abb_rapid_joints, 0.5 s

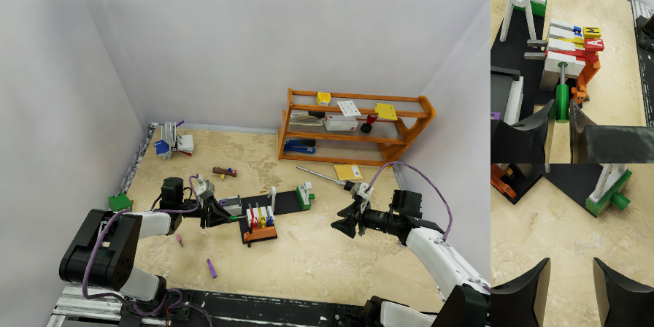R joints -8 72 38 -25 -56 -48, 272 -227 116, 44 76 -47, 84 -54 -9, 46. L joints -5 88 25 31 74 13, 253 125 101, 16 -98 -15, -93 -19 30, 14. Camera -83 53 819, 62 4 -79, 8 -100 2
T_ROB_R: MoveAbsJ [-8.2,71.7,38.1,-25.3,-56.5,-48.1], vmax, fine, tool0;
T_ROB_R: g_MoveTo 46.4;
T_ROB_L: MoveAbsJ [-5.2,87.7,25.3,30.7,74.4,12.9], vmax, fine, tool0;
T_ROB_L: g_MoveTo 14.2;

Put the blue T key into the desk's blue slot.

T_ROB_R: MoveAbsJ [-21.2,70.7,32.1,-16.7,-52.3,-44.0], vmax, fine, tool0;
T_ROB_R: g_MoveTo 47.6;
T_ROB_L: MoveAbsJ [-7.3,85.8,23.7,36.3,72.1,12.3], vmax, fine, tool0;
T_ROB_L: g_MoveTo 0.0;
